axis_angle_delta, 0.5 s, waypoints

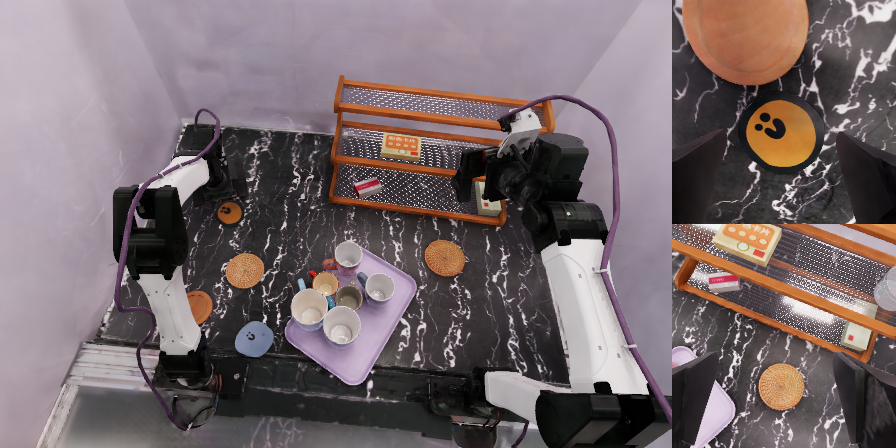R 380 -244 323, 84 29 -46, 32 -95 0, 90. L 451 354 42, 39 14 -91, 34 -94 0, 89. Camera -93 7 893, 50 3 -86, 9 -100 1

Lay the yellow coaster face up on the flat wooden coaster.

right position: 0.0 0.0 0.0
left position: 0.1 0.0 -2.2; rotation: 0.04 1.00 0.00 1.2; gripper: 9.0
